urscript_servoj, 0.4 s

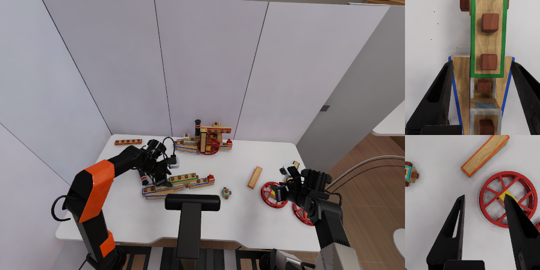R joints -16 65 -56 38 22 -23, 238 -330 182, 68 17 -71, 26 -97 1, 39. L joints -28 102 -81 45 -19 43, 286 121 105, 12 -44 -89, -96 -28 1, 59. Camera -100 -13 808, 70 -1 -72, 3 -100 4
servoj([-0.2831, 1.1375, -0.9810, 0.6565, 0.3842, -0.3958]) # right
rq_move(152) # right
servoj([-0.4891, 1.7872, -1.4058, 0.7929, -0.3230, 0.7572]) # left
rq_move(100) # left

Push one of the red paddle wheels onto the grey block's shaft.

rq_move(153) # right
servoj([-0.5015, 1.8030, -1.3743, 0.7552, -0.3209, 0.7527]) # left
rq_move(204) # left
